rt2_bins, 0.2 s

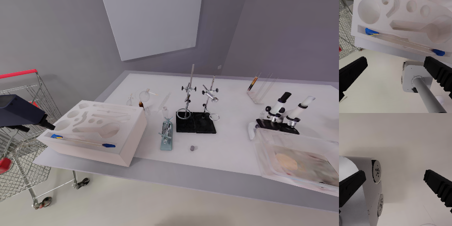R 253 -423 -329, 19 0 -98, -1 -100 0, 82. L 574 483 308, 21 2 -98, 9 -100 0, 82. Base. Camera 327 0 624, 71 1 -71, 0 -100 -1

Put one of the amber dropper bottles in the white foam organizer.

0 128 128 128 128 128 128 0 128 128 128 128 128 128 0 135 127 124
